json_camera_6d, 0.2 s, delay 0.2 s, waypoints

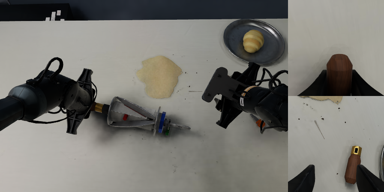R 210 -12 644, -11 -15 98, 46 -89 -8, 50. L -156 25 680, 5 18 98, 22 -96 16, 28. Camera 640, 0 -49 -87
{"right": {"position": [0.210, -0.012, 0.644], "rotation": [-0.882, -0.439, -0.169, 0.457, -0.886, -0.084], "gripper": 0.050}, "left": {"position": [-0.156, 0.025, 0.680], "rotation": [-0.974, -0.210, 0.083, 0.221, -0.961, 0.164], "gripper": 0.028}}

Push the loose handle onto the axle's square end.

{"right": {"position": [0.260, -0.047, 0.664], "rotation": [-0.721, -0.682, 0.123, 0.693, -0.710, 0.127], "gripper": 0.050}, "left": {"position": [-0.157, 0.027, 0.681], "rotation": [-0.974, -0.213, 0.080, 0.224, -0.960, 0.170], "gripper": 0.000}}
